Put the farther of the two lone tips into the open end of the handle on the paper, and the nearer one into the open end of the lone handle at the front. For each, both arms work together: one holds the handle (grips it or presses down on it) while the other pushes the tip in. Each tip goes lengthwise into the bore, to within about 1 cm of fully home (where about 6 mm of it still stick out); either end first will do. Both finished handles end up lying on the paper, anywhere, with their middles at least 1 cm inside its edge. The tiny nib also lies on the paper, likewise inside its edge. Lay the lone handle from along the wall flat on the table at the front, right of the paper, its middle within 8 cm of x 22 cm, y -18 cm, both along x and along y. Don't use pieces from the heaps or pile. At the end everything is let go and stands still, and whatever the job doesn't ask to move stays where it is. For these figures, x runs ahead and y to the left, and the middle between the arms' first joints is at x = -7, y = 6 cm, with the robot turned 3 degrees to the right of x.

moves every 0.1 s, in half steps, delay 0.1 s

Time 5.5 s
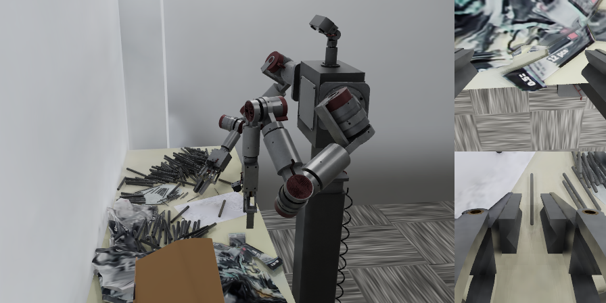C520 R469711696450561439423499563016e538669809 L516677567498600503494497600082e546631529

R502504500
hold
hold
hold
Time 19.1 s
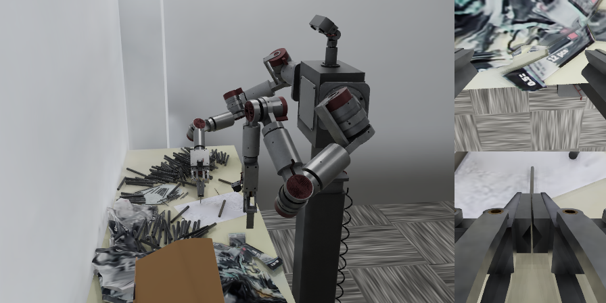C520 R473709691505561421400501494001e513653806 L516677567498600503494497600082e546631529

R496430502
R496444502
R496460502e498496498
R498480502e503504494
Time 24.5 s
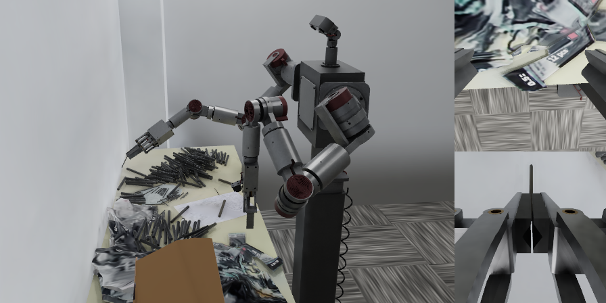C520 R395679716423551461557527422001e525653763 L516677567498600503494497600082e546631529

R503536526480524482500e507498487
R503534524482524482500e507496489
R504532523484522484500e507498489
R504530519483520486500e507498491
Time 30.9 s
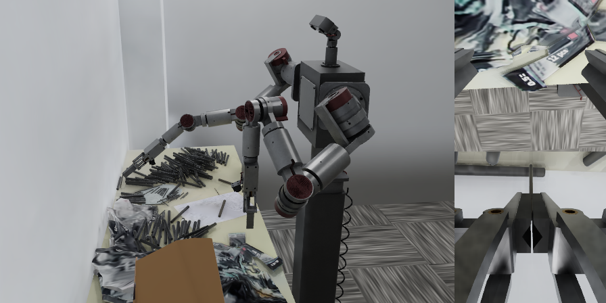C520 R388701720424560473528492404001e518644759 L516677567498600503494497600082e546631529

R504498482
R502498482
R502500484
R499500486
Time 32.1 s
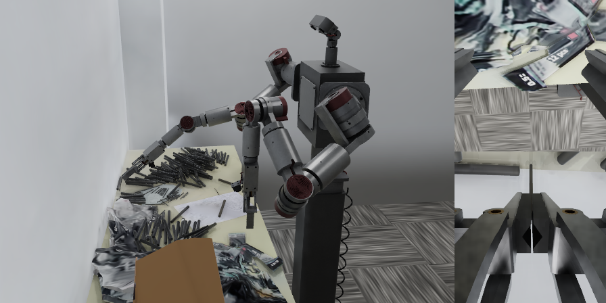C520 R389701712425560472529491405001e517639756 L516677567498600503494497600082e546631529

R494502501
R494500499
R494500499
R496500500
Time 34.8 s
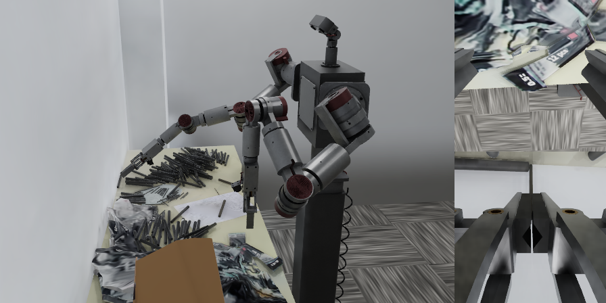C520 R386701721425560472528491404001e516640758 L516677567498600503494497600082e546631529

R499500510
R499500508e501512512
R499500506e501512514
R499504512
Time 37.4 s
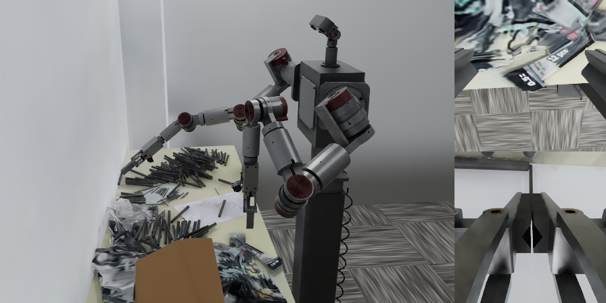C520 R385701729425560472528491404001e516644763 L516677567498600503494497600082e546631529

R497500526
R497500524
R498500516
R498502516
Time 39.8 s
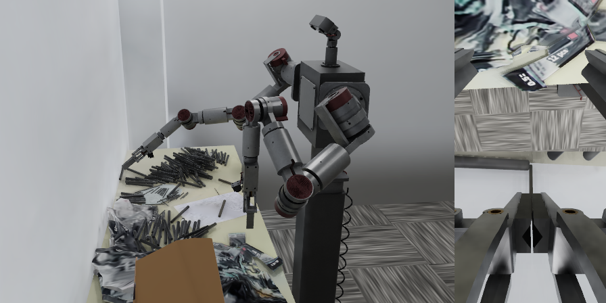C520 R383701742425560472528491404001e515647769 L516677567498600503494497600082e546631529

R499500506
R499500506
R499500506
hold
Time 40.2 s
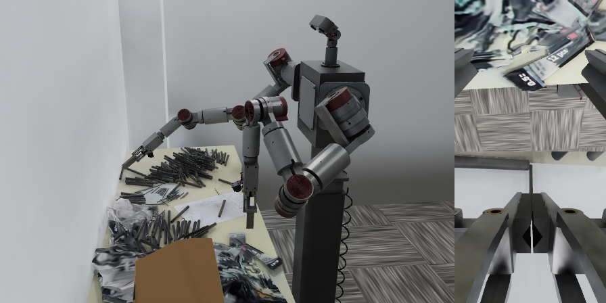C520 R383701743425560472528491404001e515647770 L516677567498600503494497600082e546631529

hold
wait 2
R499502508
R499502514
R498502522
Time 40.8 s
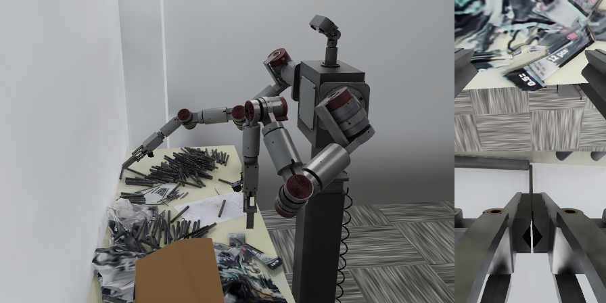C520 R383701745425560472528491404001e515647771 L516677567498600503494497600082e546631529

R497502526
R497500526
R497500524
R498500516
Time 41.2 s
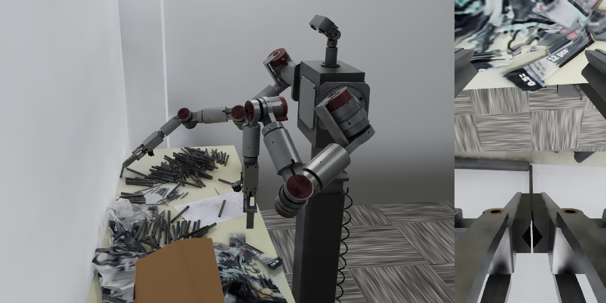C520 R383701750425560472528491404001e514647773 L516677567498600503494497600082e546631529

R498502516
R498502518
R498500518
R498500516
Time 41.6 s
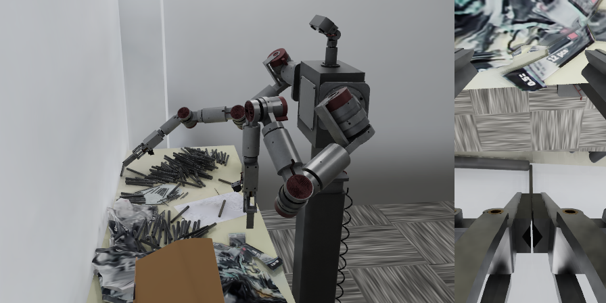C520 R382701753425560472528491404001e514648774 L516677567498600503494497600082e546631529

R499500514
R499500514
R499500512
R499500508
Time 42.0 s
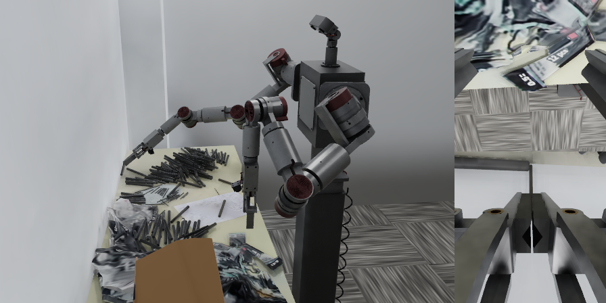C520 R382701756424560473528491404001e513648776 L516677567498600503494497600082e546631529

R499500506
R499500508
R499500508
R499502508
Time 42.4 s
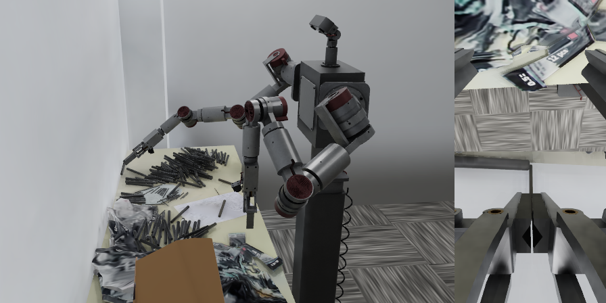C520 R382701757424560473528492404001e513648776 L516677567498600503494497600082e546631529

R499500506
R499500506
R499500506
R499500506
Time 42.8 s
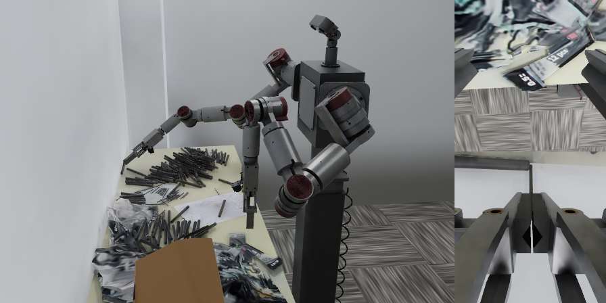C520 R381701759424559473528492404001e513648777 L516677567498600503494497600082e546631529

R499500506
R499500506
R500500504
R500502504
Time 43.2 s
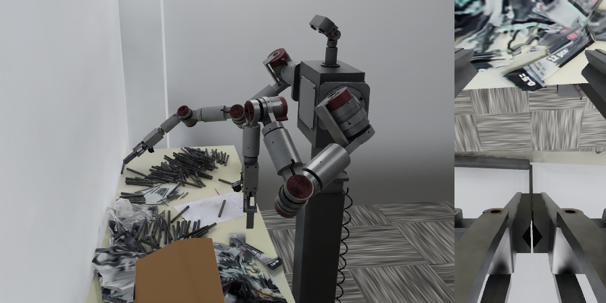C520 R381701760424559473528492404001e513648778 L516677567498600503494497600082e546631529

R499502506
R499500506
R499500506
R500500504
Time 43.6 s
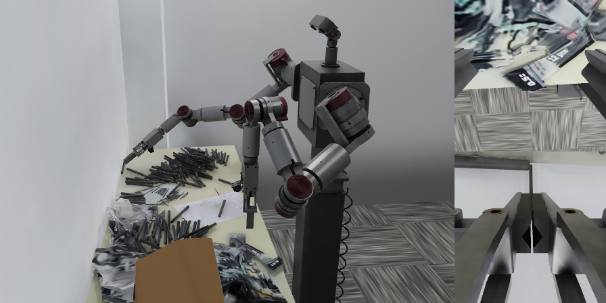C520 R381701761424559473528492404001e513648778 L516677567498600503494497600082e546631529

hold
hold
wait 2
R501500508
R502500516
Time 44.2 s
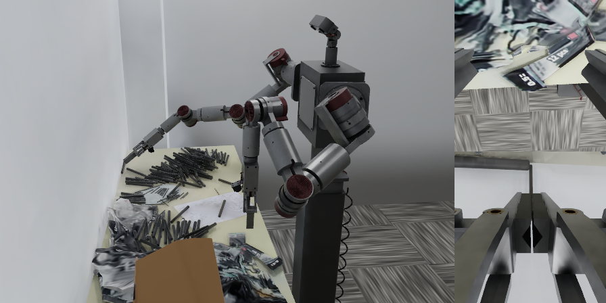C520 R381702761425560472528491404001e513648779 L516677567498600503494497600082e546631529

R502502522
R497502526
R497500528
R497500526
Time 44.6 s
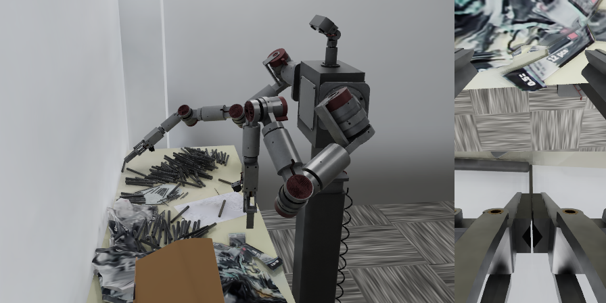C520 R381702766425560473528492404001e512648781 L516677567498600503494497600082e546631529

R498500516
R499500514
R498500516
R498500518
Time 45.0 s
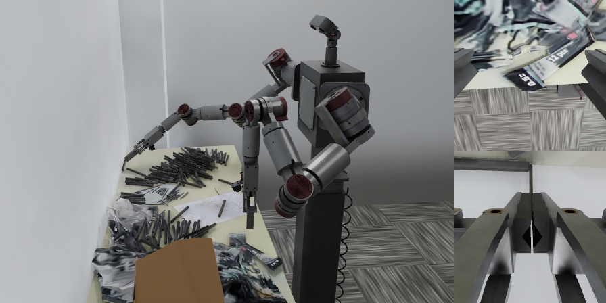C520 R381702770424560473528492404001e512648783 L516677567498600503494497600082e546631529

R498500518
R498500516
R499500514
R499500512
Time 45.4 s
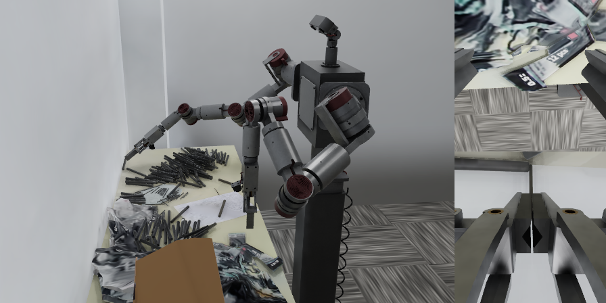C520 R380702773424560473528492404001e511647785 L516677567498600503494497600082e546631529

R499500508
R499500508
R499500508
R499500508
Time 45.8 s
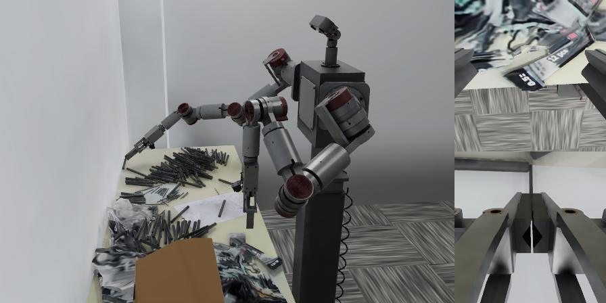C520 R380702775424560473528492404001e511647786 L516677567498600503494497600082e546631529

R499500508
R499500506
R499500506
R499500506
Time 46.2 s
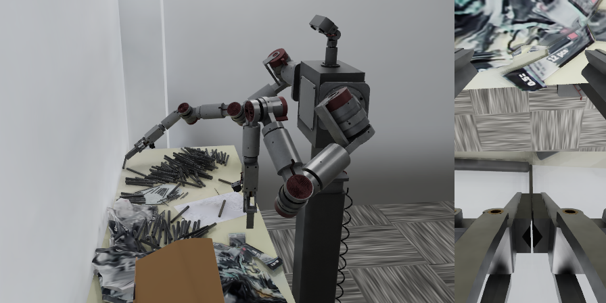C520 R380702776424560473528492404001e511647787 L516677567498600503494497600082e546631529

R499500506
hold
R500500502
R500500504
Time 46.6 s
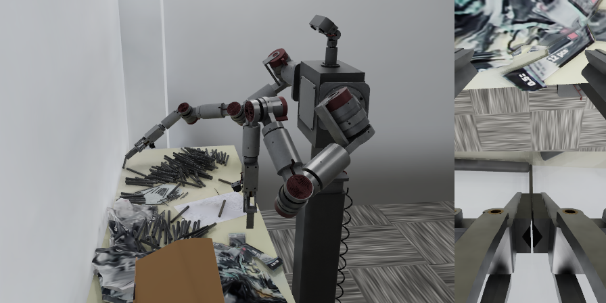C520 R380702777424560473528492404001e510647788 L516677567498600503494497600082e546631529

R499500506
R499500506
R500500504
R500500504
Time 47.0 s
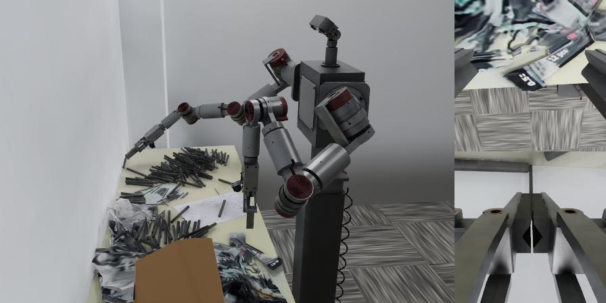C520 R380702778424560473528492404001e510647788 L516677567498600503494497600082e546631529

R499500506
R499500506
hold
hold
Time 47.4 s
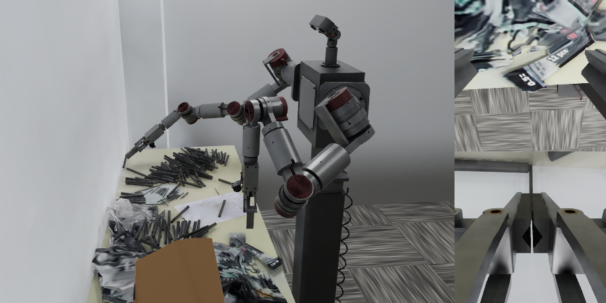C520 R380702779424560473528492404001e510647789 L516677567498600503494497600082e546631529

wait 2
R494494497
R490486495
R488484497
R488484497
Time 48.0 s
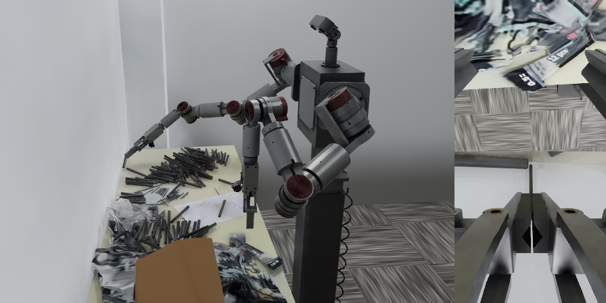C520 R379701778425560473528492404001e509645789 L516677567498600503494497600082e546631529

R492488503
R493492511
R494496517
R496496518
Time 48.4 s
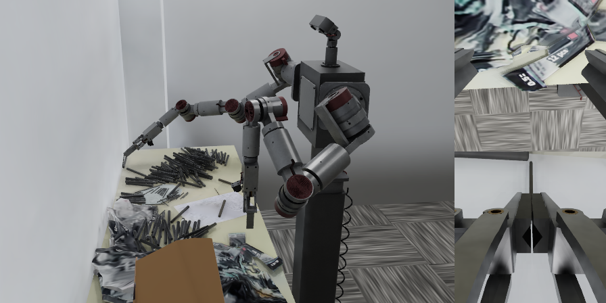C520 R378699779425560472528491405001e508644790 L516677567498600503494497600082e546631529

R499498514
R499504510
R501508508
R501510508
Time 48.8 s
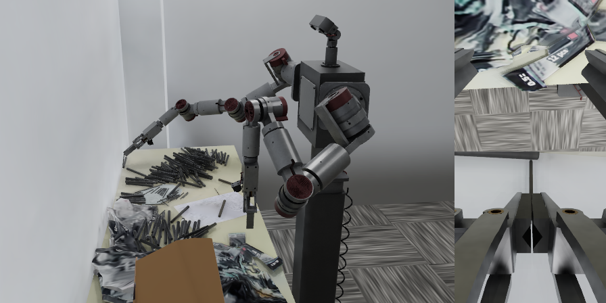C520 R377699781425560472528491405001e507643792 L516677567498600503494497600082e546631529

R502506504
R502506504
R500508504
R500508504
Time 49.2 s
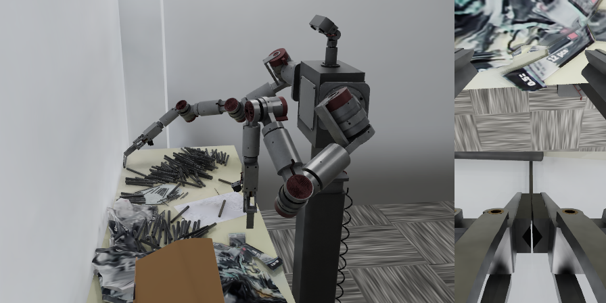C520 R378701782425560472528491404001e507644793 L516677567498600503494497600082e546631529

R500506504
R502504502
R504500500
R506500499
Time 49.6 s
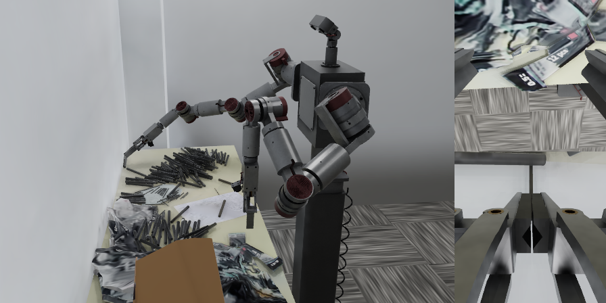C520 R377701784424560473528492404001e508644793 L516677567498600503494497600082e546631529

R506502499
R506502499
R506502499
R504500498
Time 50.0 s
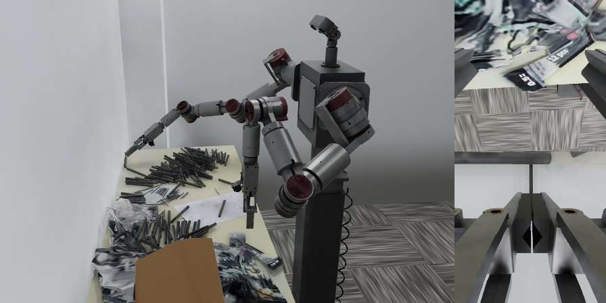C520 R379701784424560473528492404001e508645792 L516677567498600503494497600082e546631529

R504502500
R506500501
R506500501
R506502499
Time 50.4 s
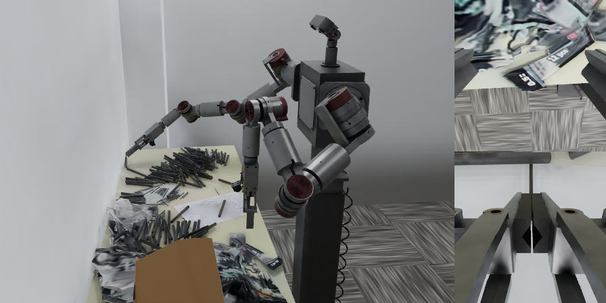C520 R379701784424560473528492404001e509646792 L516677567498600503494497600082e546631529

R506502501
R506500501
hold
hold
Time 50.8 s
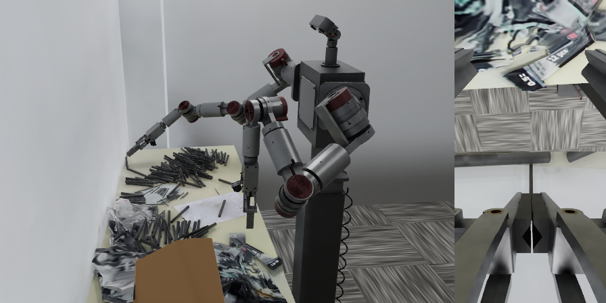C520 R380701784424560473528492404001e510647791 L516677567498600503494497600082e546631529

hold
hold
R506502503
R512502503
R519502506
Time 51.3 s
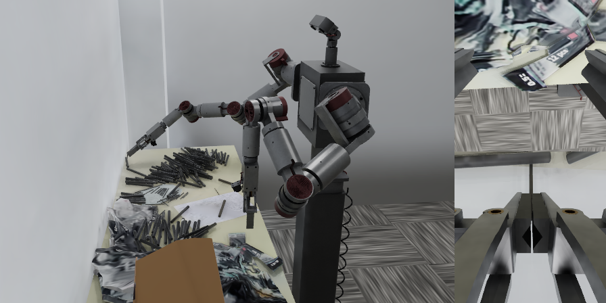C520 R382701784424560473528492404001e511648791 L516677567498600503494497600082e546631529

R523502507
R527504507
R527504509
R525504511
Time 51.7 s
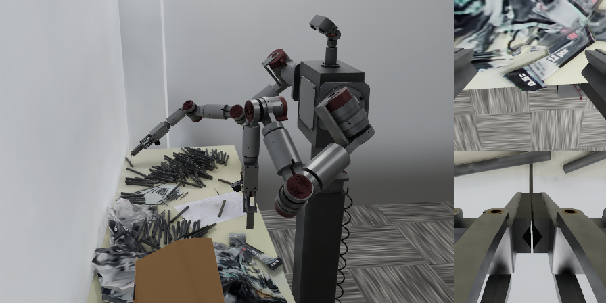C520 R386701786424560473528492404001e515652790 L516677567498600503494497600082e546631529

R523502510
R523502512
R523502514
R522502516
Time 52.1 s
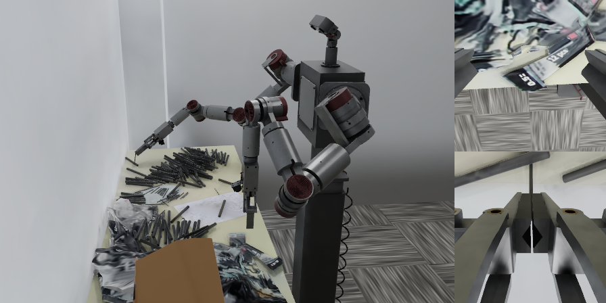C520 R391701789424560473528492404001e518655789 L516677567498600503494497600082e546631529

R522502516
R518502518
R518502520
R516500522
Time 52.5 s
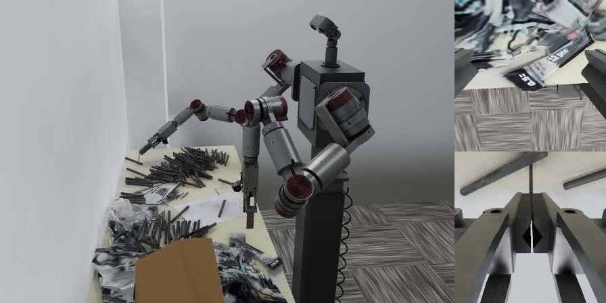C520 R395701792425560473528491404001e520657790 L516677567498600503494497600082e546631529

R514500522
R512500521
R514502524
R514496524
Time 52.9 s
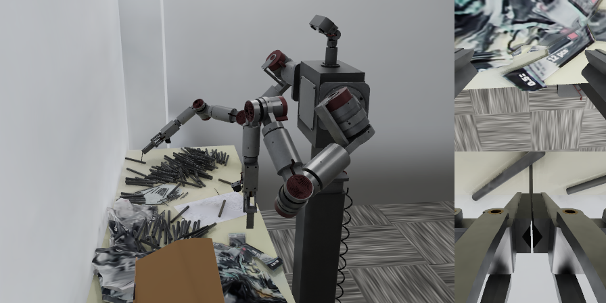C520 R398702795425560472528491404001e522658792 L516677567498600503494497600082e546631529

R512492521
R511472509504496500499
R512454497506494503499
R520454482514484505499
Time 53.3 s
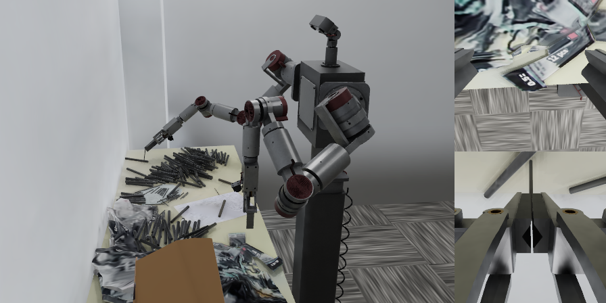C520 R401696798425560472530494405001e523659794 L516677567498600503494497600082e546631529

R531460469521474506499
R536460468523474507499
R538460468523474507499
R531470473519478506499
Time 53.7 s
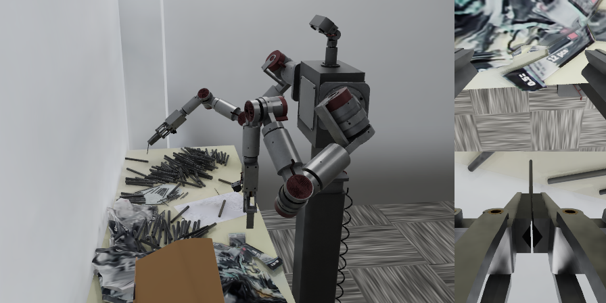C520 R408687791428561468548510413001e524660794 L516677567498600503494497600082e546631529

R524474480515482506499
R513486489508490503499
R502496498
hold
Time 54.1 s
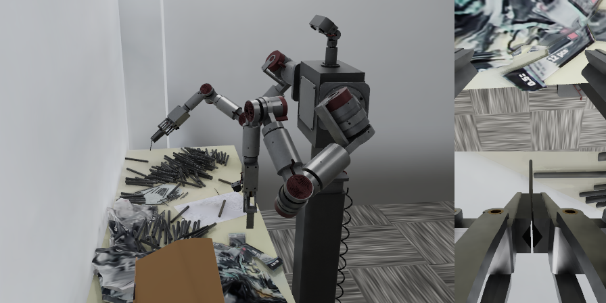C520 R410684788429562466554517418001e525660795 L516677567498600503494497600082e546632529

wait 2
L497504506e500502502
L486514519502502502500e497506506
L468528537503504506500e497512512
L454540555505506511500e494518519
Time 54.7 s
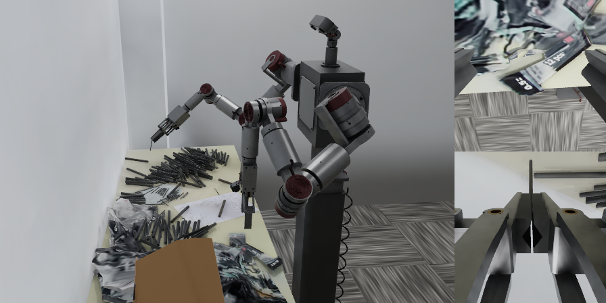C520 R410684788429562466554517418001e525660795 L512680571496600505495495600082e545633531

L442552572507508513500e493522525
L432562587506512517500e491526531
L427568601506518523500e492530537
L428568613505524527500e494534542
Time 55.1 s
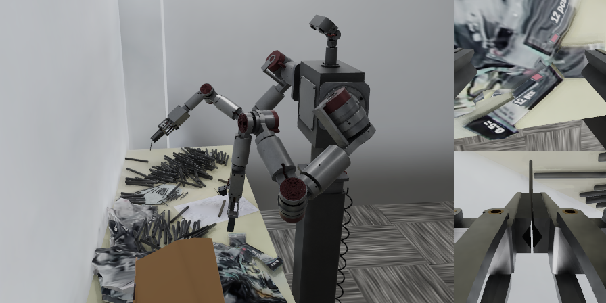C520 R410684788429562466554517418001e525660795 L498692589483598510505491599082e544638536

L434566626505530529500e495536544
L443560641507536531500e499538548
L457552654509542533500e503540549
L478542667511546533500e507540547
